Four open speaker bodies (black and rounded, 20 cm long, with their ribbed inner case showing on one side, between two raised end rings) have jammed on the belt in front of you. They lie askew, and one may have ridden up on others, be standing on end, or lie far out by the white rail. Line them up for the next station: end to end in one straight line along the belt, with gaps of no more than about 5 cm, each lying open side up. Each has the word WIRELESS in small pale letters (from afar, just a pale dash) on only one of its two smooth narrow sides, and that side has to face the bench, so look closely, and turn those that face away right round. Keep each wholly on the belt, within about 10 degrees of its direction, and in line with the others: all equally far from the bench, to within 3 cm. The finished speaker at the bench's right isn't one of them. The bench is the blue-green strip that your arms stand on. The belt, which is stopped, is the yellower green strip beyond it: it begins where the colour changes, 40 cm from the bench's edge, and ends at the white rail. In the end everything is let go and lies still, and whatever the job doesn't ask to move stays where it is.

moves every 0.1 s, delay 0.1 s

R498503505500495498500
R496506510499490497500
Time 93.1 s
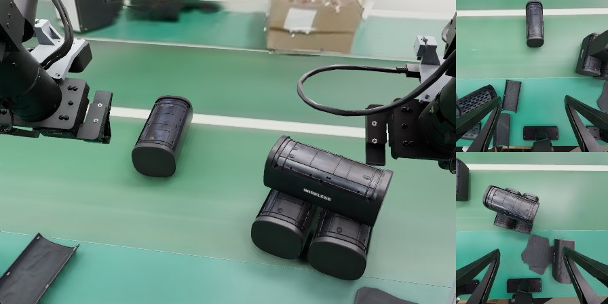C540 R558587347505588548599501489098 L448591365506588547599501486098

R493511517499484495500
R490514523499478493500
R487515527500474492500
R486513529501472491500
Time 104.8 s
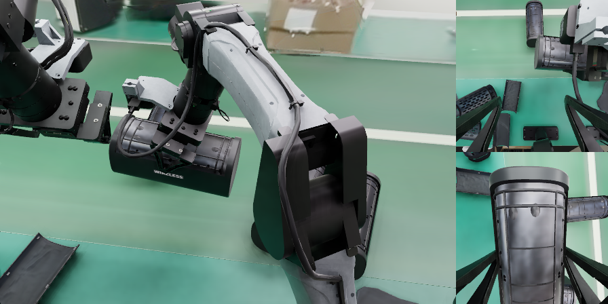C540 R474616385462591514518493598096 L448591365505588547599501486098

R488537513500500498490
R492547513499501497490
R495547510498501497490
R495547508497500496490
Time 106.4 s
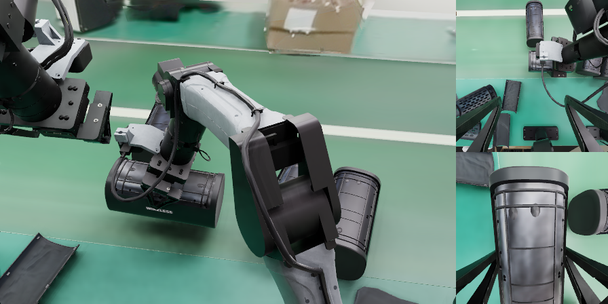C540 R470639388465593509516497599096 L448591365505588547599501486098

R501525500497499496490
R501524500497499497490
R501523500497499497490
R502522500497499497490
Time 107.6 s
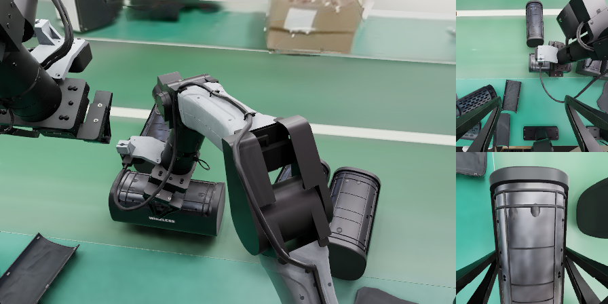C540 R470645388468594506516499599096 L448591365505588547599501486098

R501507499498499499490
R501510499
R501512499497499499490
R501510499
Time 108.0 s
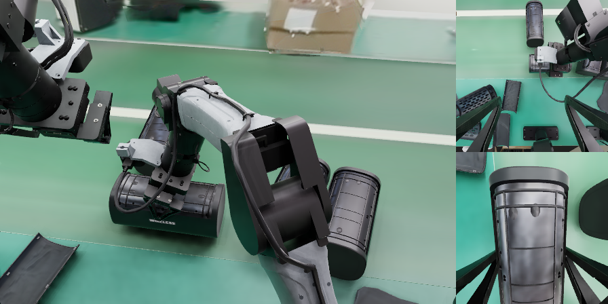C540 R470647388468595505515500599096 L448591365505588547599501486098

R501508500
R501504500499500500514
R500504500
R501504500
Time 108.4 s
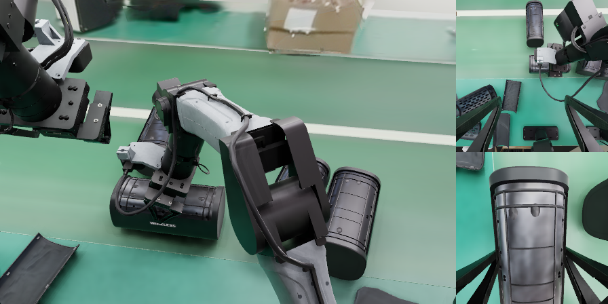C540 R470648388469595504514500599098 L448591365505588547599501486098

R501504500
R501504500
R501504500
R504489500501502501500
R506473499504503503500
R517457498505509504500
R528441496506514505500
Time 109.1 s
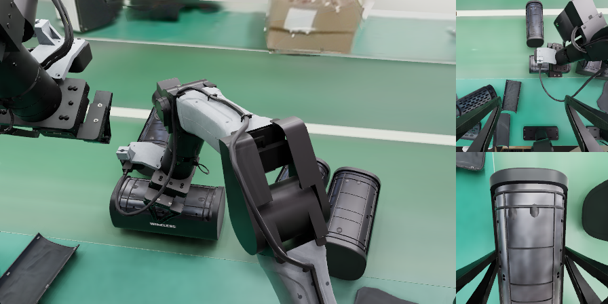C540 R470647388468595506514499599098 L448591365505588547599501486098

R539445495503521503500
R548461495499527501500
R553483493493530499500
R554496490490531498500
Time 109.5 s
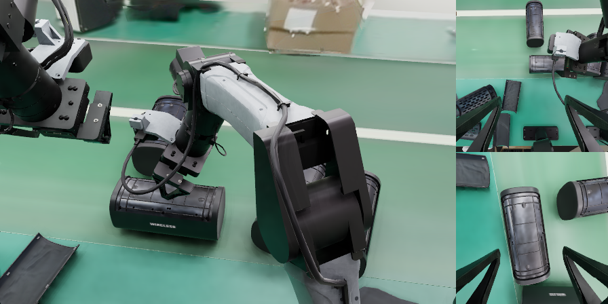C540 R480630387465592517533496594098 L448591365505588547599501486098

R554496490491532497500
R554491490493532497500
R554486491494533498500
R554487491495533498500
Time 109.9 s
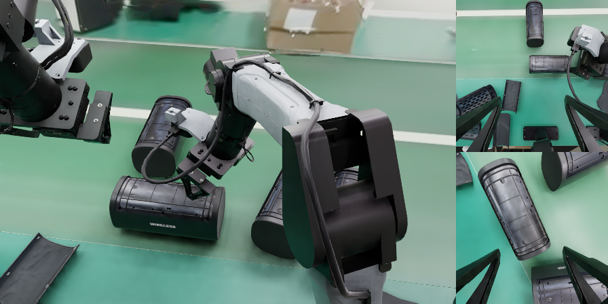C540 R494630385470593519557502582098 L448591365505588547599501486098

R555491489494533499500
R555494488494533499500
R554495488495533499500
R553495489495533499500
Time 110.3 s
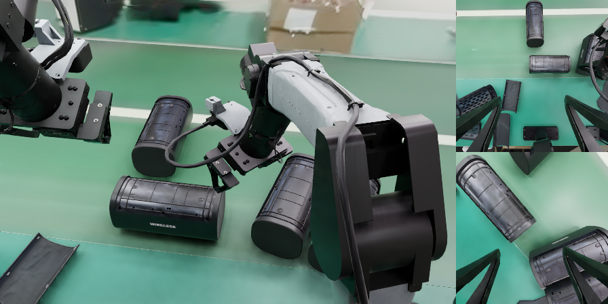C540 R509627384474594523579507562098 L448591365505588547599501486098

R552496489496532499500
R552497489497532500500
R553499488497533500500
R553499489497533500500
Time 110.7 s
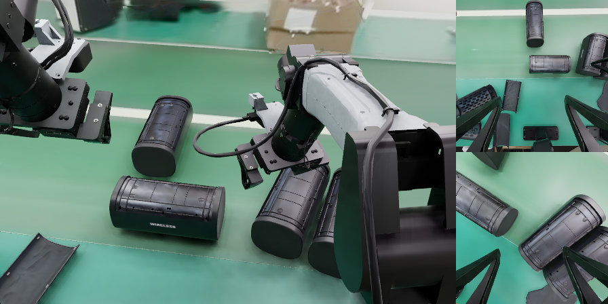C540 R523627381479594526593511536098 L448591365505588547599501486098

R552499490498532501500
R552501489498532501500
R551502487499532501500
R551502488499532501500
